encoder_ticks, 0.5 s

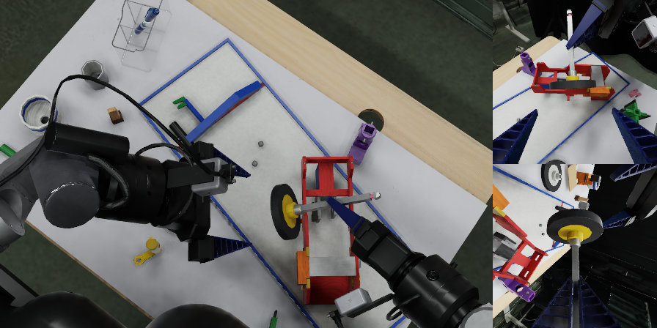R joints -30 -43 44 -87 62 -38 -102, 371 8 203, 13 90 -41, -19 43 88, 9. L joints 16 32 -6 -128 63 54 131, 291 107 202, 46 -69 -56, -79 -61 9, 102. Camera 146 -2 1197, 19 14 -97, 59 -81 0
1707,1562,2544,1058,2757,1613,891,9,2227,2410,1976,589,2768,2663,3538,102

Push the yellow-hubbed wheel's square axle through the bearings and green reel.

1766,1620,2498,1102,2696,1572,798,0,2227,2410,1976,589,2768,2663,3538,103
